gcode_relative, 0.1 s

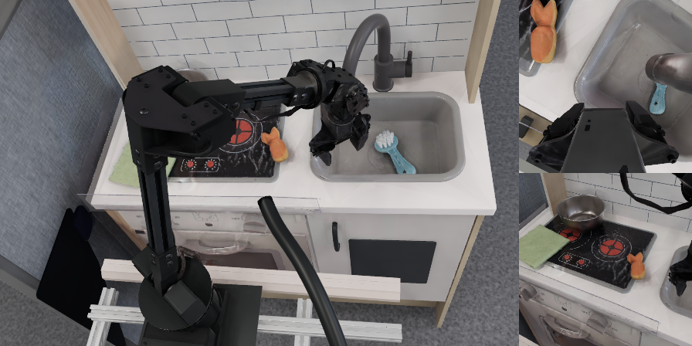R 265 -192 117, 9 6 -99, 56 -83 0, 46. Camera -190 -255 764, 52 24 -82, 15 -97 -18

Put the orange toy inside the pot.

G91 G1 X5.0 Y14.0 Z1.4 A-0.5 B0.6 C-0.6 S46.6
